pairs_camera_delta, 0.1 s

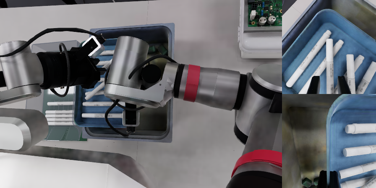R -21 -12 742, 3 14 99, -100 -2 3, 2. L -127 -79 751, 56 -14 81, 58 77 -27, 26. Camera 856, -26 -14 -96

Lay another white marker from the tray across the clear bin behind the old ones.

R: position x=+0 y=+0 z=+0 rotation rx=+0.1 ry=+0.0 rz=+0.0 grip=-2 | L: position x=+5 y=+4 z=+18 rotation rx=-0.4 ry=+0.0 rz=+0.2 grip=-2
